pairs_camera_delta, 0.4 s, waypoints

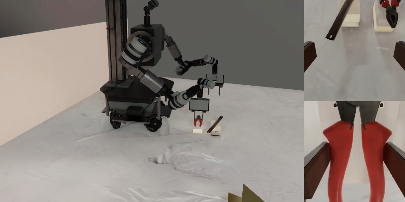R 345 139 2120, 0 94 34, 98 6 -17, 47. L 493 -59 2269, -12 90 -42, -99 -6 16, 74. Base. Camera 947, 0 -94 -34

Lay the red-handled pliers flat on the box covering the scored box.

R: position x=+0 y=+2 z=+1 rotation rx=+0.0 ry=+0.0 rz=-0.1 grip=-15 | L: position x=+0 y=+0 z=+0 rotation rx=+0.1 ry=+0.0 rz=+0.0 grip=+1 | base forward=+0 left=+0 turn_left=+0.0
